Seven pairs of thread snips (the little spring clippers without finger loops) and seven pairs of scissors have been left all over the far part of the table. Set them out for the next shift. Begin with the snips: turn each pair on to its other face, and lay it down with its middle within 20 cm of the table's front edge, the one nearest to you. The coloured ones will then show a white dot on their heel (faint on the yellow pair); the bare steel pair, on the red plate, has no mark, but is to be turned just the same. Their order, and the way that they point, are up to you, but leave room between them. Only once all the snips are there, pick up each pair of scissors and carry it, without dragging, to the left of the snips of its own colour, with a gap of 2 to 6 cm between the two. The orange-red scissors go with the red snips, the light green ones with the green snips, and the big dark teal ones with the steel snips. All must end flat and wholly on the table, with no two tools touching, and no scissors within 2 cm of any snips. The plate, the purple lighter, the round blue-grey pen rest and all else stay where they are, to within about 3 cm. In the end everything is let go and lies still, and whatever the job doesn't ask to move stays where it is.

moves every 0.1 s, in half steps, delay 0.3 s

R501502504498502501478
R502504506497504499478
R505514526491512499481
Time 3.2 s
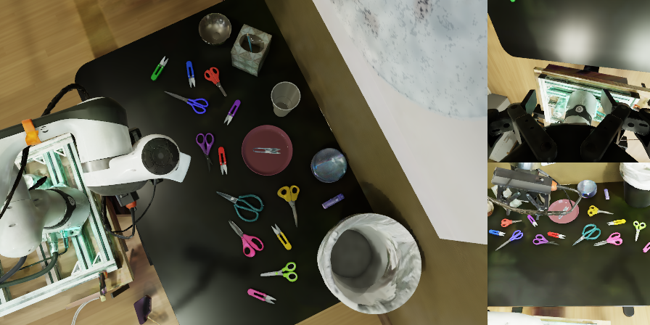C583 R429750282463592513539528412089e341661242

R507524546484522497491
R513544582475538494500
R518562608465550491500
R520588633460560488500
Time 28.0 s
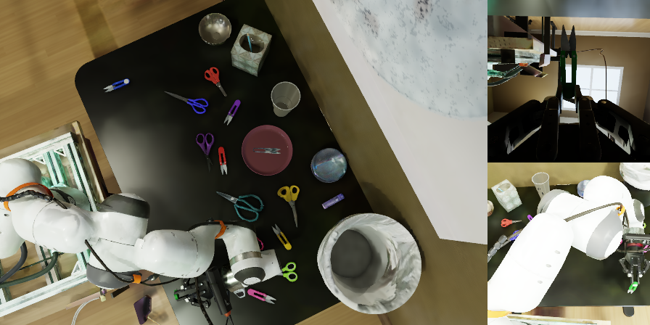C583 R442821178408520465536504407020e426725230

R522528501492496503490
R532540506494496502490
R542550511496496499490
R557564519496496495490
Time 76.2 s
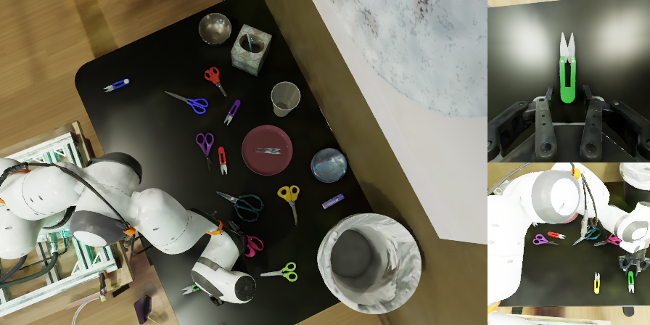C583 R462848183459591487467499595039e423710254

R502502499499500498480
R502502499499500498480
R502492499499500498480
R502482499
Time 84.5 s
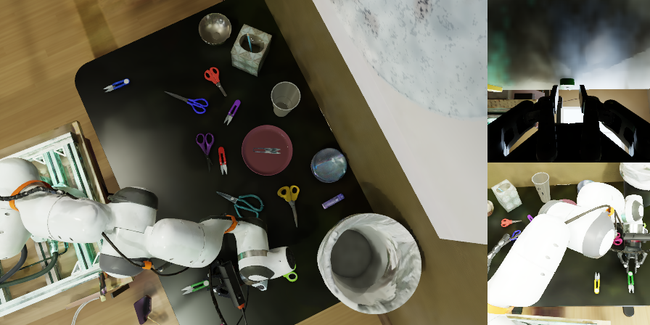C583 R464846183422554468537500407034e428734234

R495410542502500493500
R500412568501500485500
R511434606501502472511
R520456633500504464511
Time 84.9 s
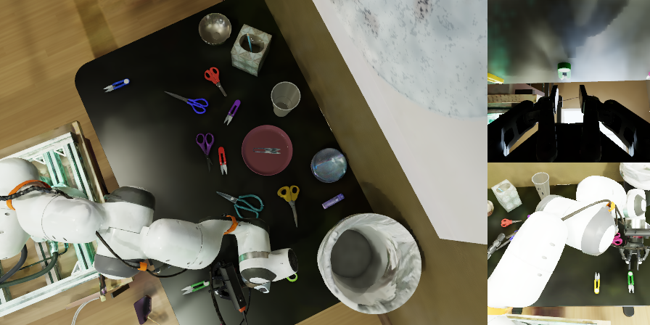C583 R466838183423556469537499407034e427728235

R524474650500506458509
R524484657501508453500
R523490655502508451500
R520492652502510451500
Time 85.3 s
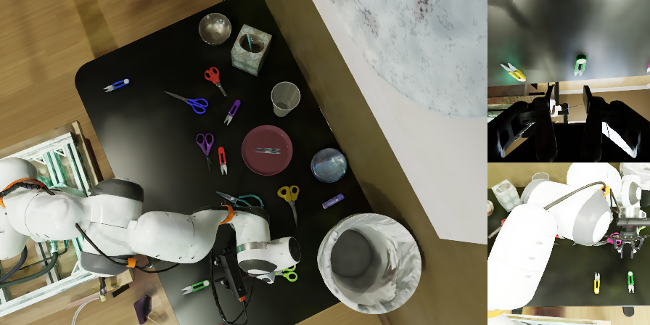C583 R473830198432568471534495406045e424714239

R519490650504512450500
R521490647505512452500
R521490647505512452500
R523490647507512451500
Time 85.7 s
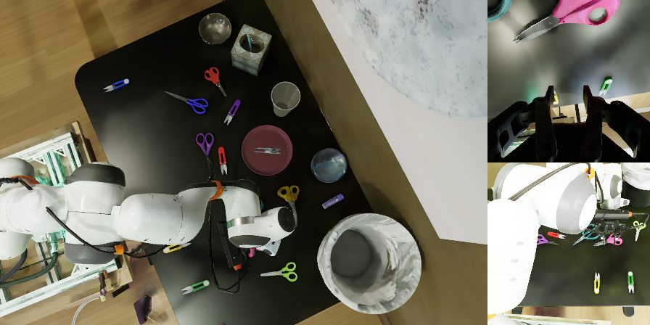C583 R482830222451584476528488405045e419701246

R524492646507512451500
R524492646507512453500
R526492643509514453500
R526494645512514454500
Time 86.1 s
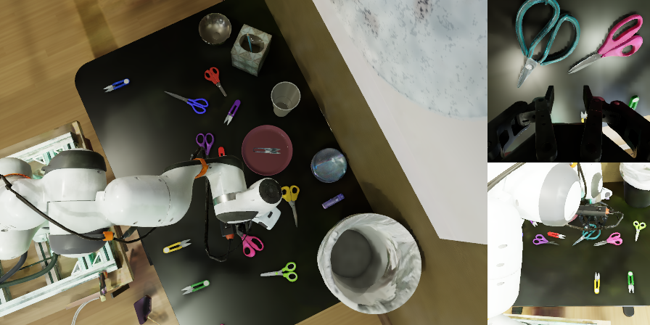C583 R490830245474595481517486403045e413693252

R528494643512514454500
R529496642512512454500
R529496636510512456500
R531496629509510457500
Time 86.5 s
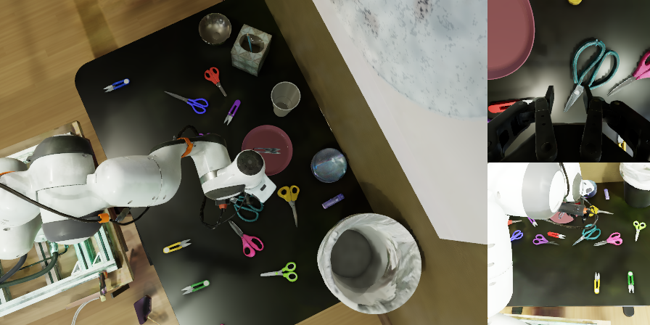C583 R499829269498599488506489401045e410690259

R528506607506508462500
R526516588505506466500
R517538556500502477500
R512552530499500484500
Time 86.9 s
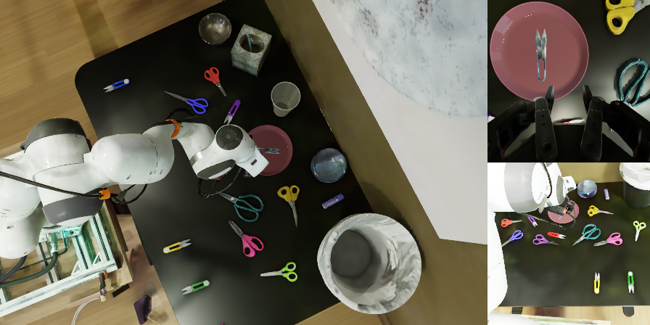C583 R506828292521598496496497400045e408690267

R507562508495498491500
R508564499494496494500
R509558497494494496500
R509552497494494496500
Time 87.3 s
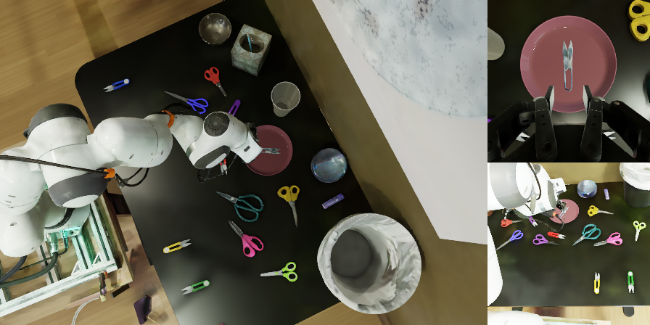C583 R508831303532595499492502400045e408693275

R508544499495494498500
R506536500495494498500
R506532500495494498500e508528523
R506532500495494498500e506528523
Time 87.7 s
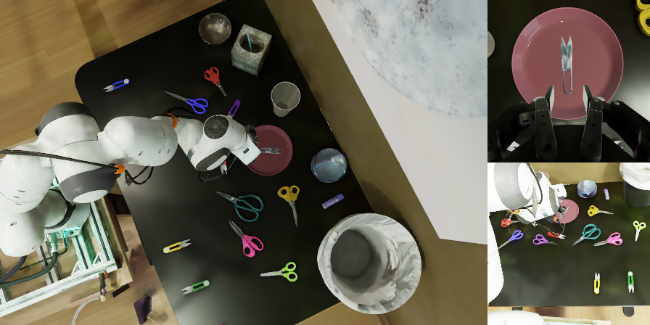C583 R508838303533595499491502400045e411698278

R504534501493494498500
R503534501493492498500
R503530503493492498500
R504526501495492498500
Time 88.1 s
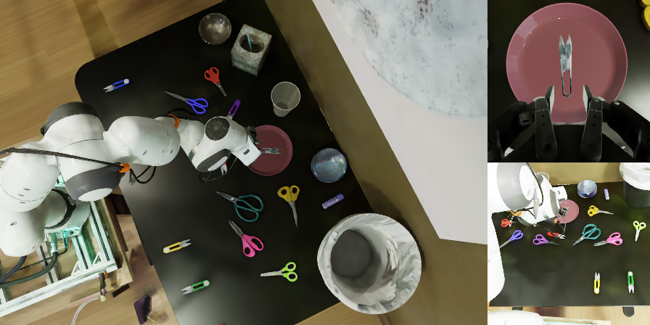C583 R508842302533594499490502401045e412701279

R504520501495492498500
R504514499495492498500
R504512499495492498500
R502510499495492498500
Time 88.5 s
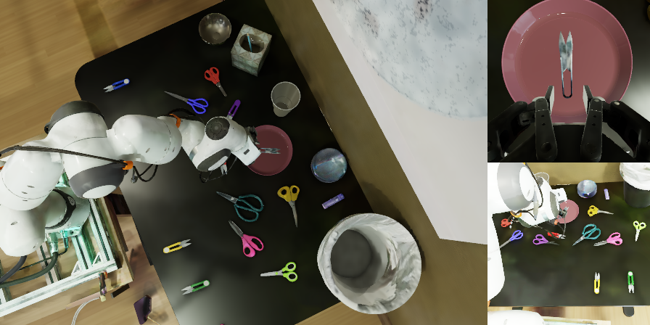C583 R508845303533594499490502400045e413703280

R502510499495492498500
R500510500496492499500
R501508502496494499500
hold
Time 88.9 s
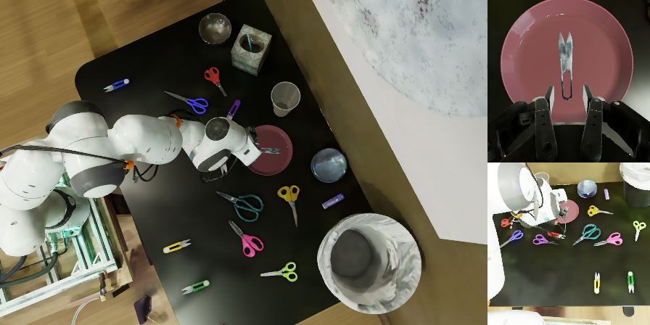C583 R509845302534594498491502400045e413704280

hold
hold
hold
hold
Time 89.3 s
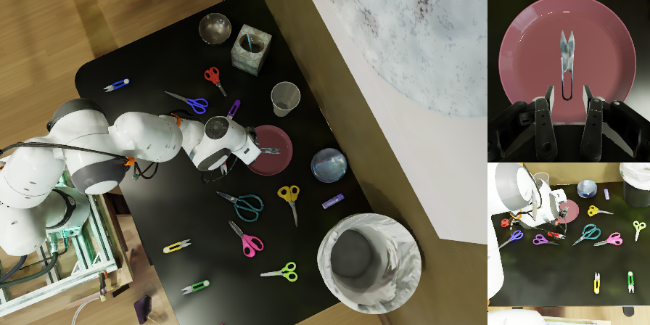C583 R509847303534594497494500400045e413705282

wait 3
R497500499500502500460
R497502499500502500460
R497502499500500500460
R497502499500500500469
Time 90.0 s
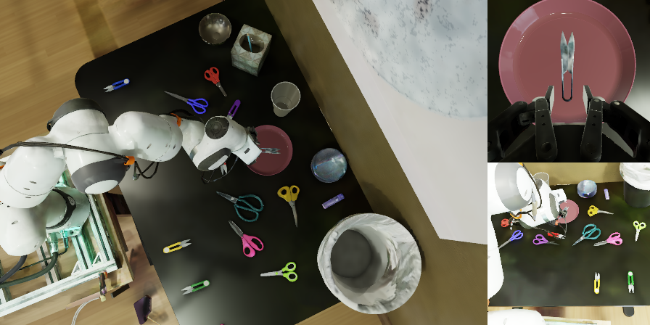C583 R509847303534594497494499400044e413705282

R497502499500500500479
R497502499500500500489
hold
hold
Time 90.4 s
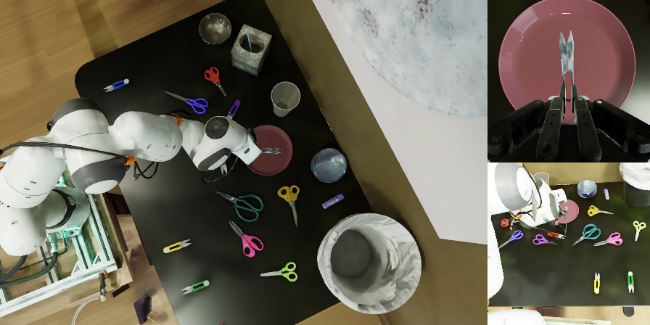C583 R509847303534594497494499400007e413705282

hold
hold
R498502501500500500540
R497502499500500500540
R497502499500500500540
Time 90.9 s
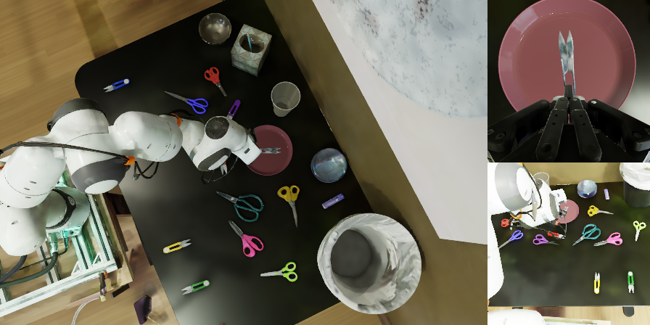C583 R509847303534594497494499400000e413705282

R496502499501500502531
R497500499501498502522
R500498500500494500513
R503498497500488500500
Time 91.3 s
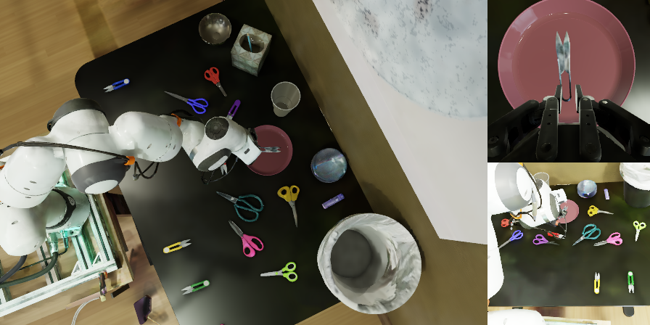C583 R509847302534594497494499400028e413705282

R502498495500484500500
R504500492503484501500
R504502492503484501500
R504504494503488501500
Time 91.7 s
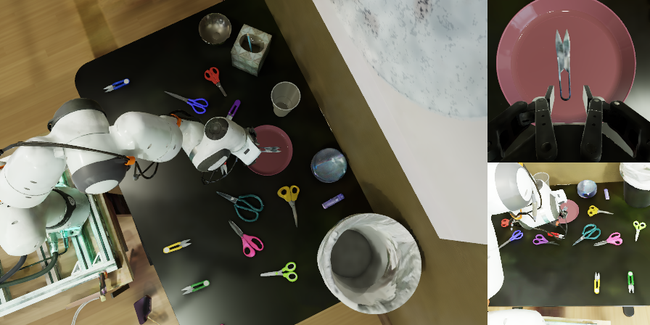C583 R509847302534594498496499400045e413706282

R505504496502490499500
R503504501500492500500
R503504503
R504504505
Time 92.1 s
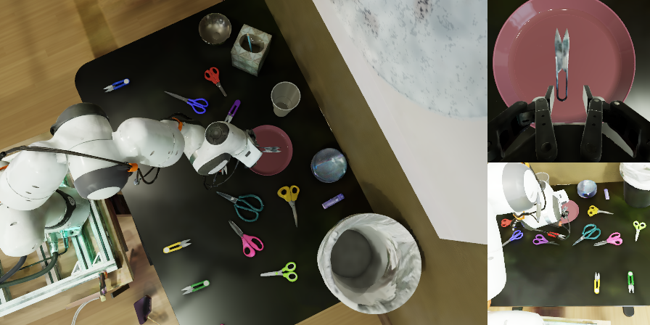C583 R509848301534594500501499400045e414706279

R506504504
R508506504
R508508504
R508510504
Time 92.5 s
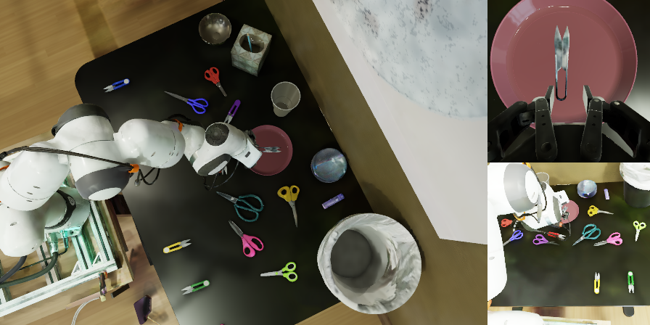C583 R508849301534594500502499400045e415706279

R507512502
R507512502
R507512502
R507512502
R507510502
R507510502
R507512502
R507512502
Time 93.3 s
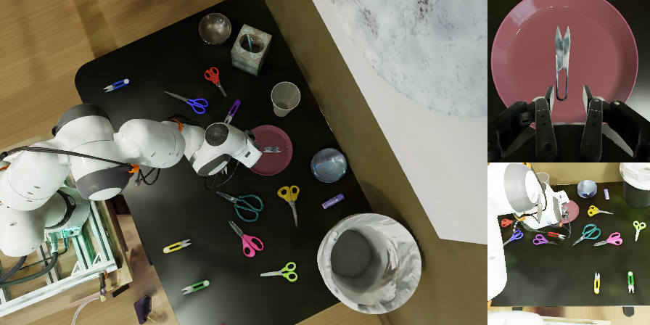C583 R508849301534594500503499400045e415706279

R500500500500500500500
hold
hold
hold
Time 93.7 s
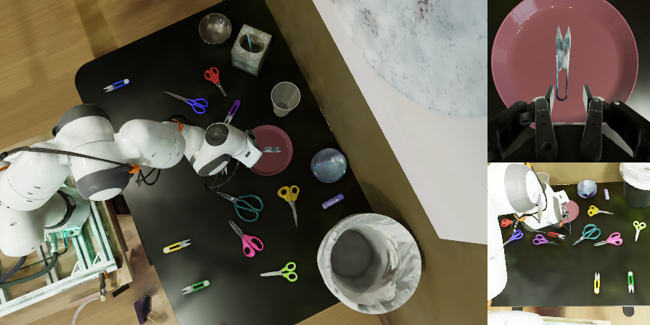C583 R509849301534594500504499400045e415707279

R500496500
R500492500
R504492501
R510492503
R510492503500500500460
R508494504500500500460
R507494502500500500460
R505496496498500501469
R504498494498502501479
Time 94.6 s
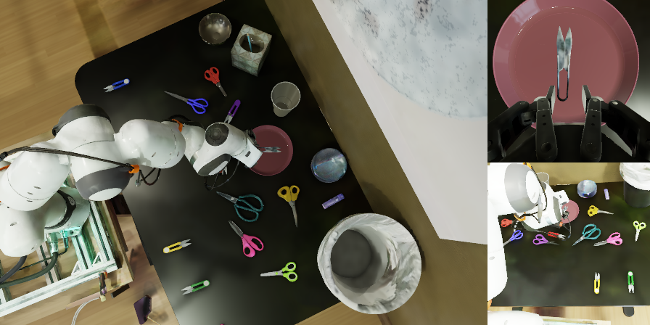C583 R509849302534594501504499400037e415707279

R502498495499502503485
R502498495499502503486
R502498495499502503486
R501498497
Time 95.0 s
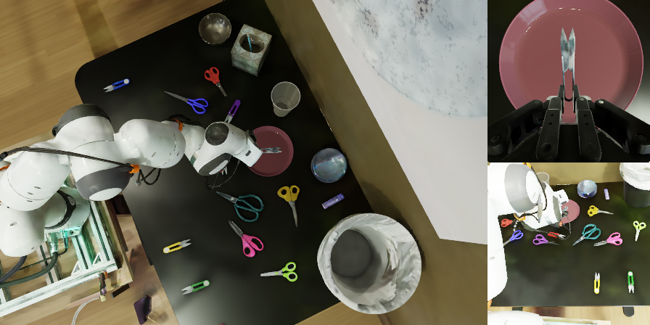C583 R509849302535594501504500400015e415707279

hold
hold
R499498503
hold
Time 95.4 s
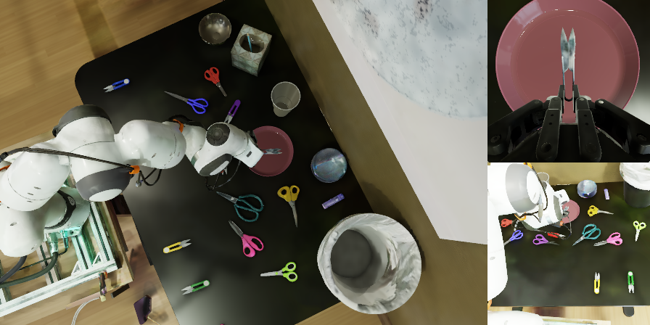C583 R510849301534594500504499400015e415707278

hold
hold
hold
R498490501
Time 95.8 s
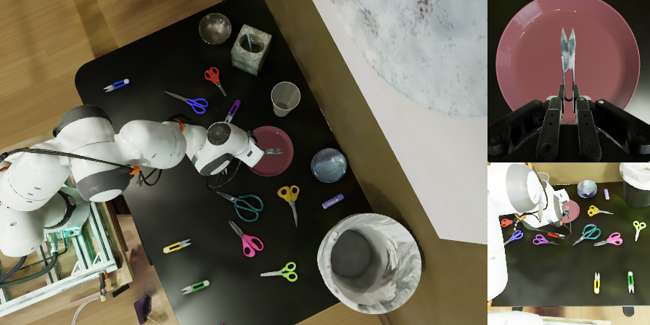C583 R510849301534594500503499400015e415706278

R498480501
R498450501
R498418501
R490388495499500503490
R477370489498498507490
R442376471493496522490
R411388454488492534490
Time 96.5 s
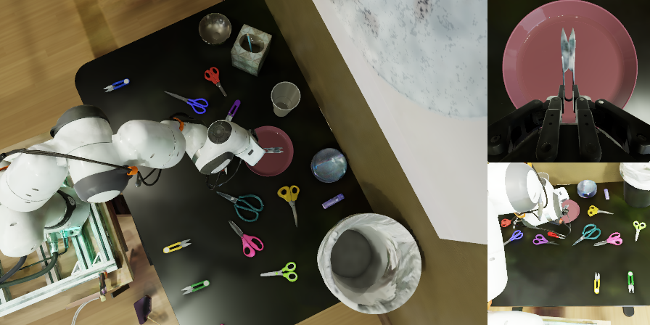C583 R511844302534594500503499400015e414704277

R372418434482488553490
R344446422480484566490
R326470418480484579490
R319484420482484584490
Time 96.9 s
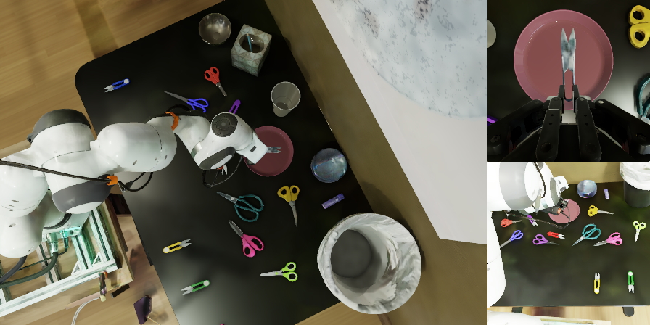C583 R506829299523597495503494400015e409692271

R318490425485486587490
R326492430487486587490
R334494434492488587490
R341500438492490589490
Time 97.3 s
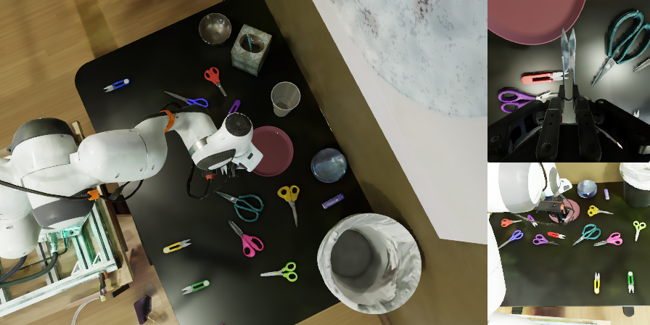C583 R481824283483597480514482403015e404685265

R344506439495494590490
R347512440495496590490
R350520443497498590490
R354524444497500590490
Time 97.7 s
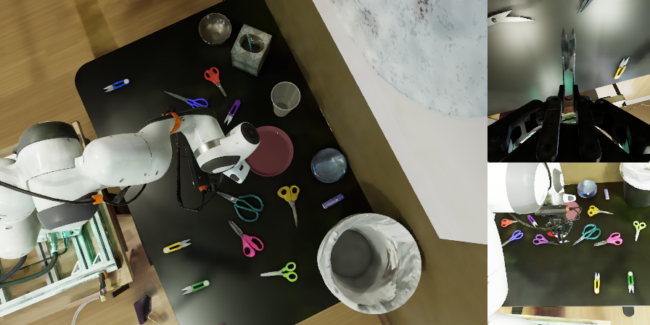C583 R454821269444576467529481406015e407688264

R375534450499502578490
R394540456500504568490
R429544471502504548490
R456542483503504533490e531576517
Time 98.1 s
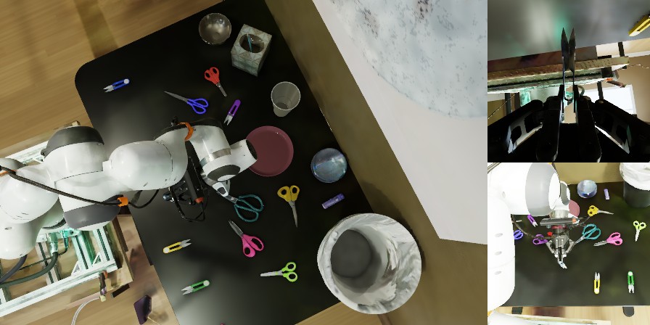C583 R429821257417540461538489408015e415699264

R484536495504502518490e519554519
R499526504505502509490
R505520509506502504490
R506518513
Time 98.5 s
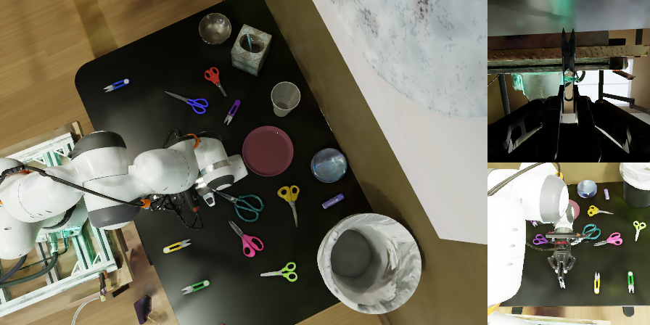C583 R416826251409517462538497408015e422711264

R518528517506502498490
R529540522507502496490
R546556529509500490490
R558572535512500485490
